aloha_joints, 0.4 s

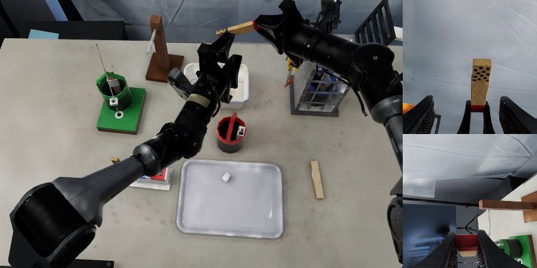R joints 9 106 -90 79 39 -7, 496 -80 338, 64 72 -25, -2 -31 -95, 17. L joints -43 107 -71 -27 -37 -85, 459 -18 306, 91 -42 8, 5 29 96, 58. Camera -3 4 850, 44 5 -90, 5 -100 -3
[-0.743, 1.868, -1.239, -0.473, -0.643, -1.479, 0.58, 0.151, 1.849, -1.572, 1.387, 0.686, -0.120, 0.18]

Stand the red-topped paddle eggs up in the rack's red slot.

[-0.746, 1.851, -1.237, -0.469, -0.661, -1.483, 0.58, 0.151, 1.849, -1.572, 1.387, 0.686, -0.120, 0.00]
